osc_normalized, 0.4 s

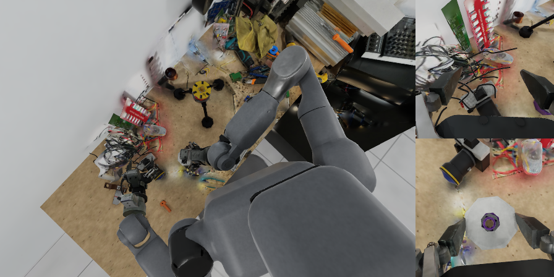R 239 175 105, 21 46 -86, 92 -40 1, 76. L 298 342 177, 79 -20 -58, -24 -97 1, 88. Camera 172 95 1094, 11 -5 -99, -39 -92 0

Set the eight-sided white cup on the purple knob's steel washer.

[0.000, 0.007, -0.120, -0.010, -0.013, -0.001, 0.22, 0.000, 0.000, 0.000, 0.000, 0.000, 0.000, -1.00]
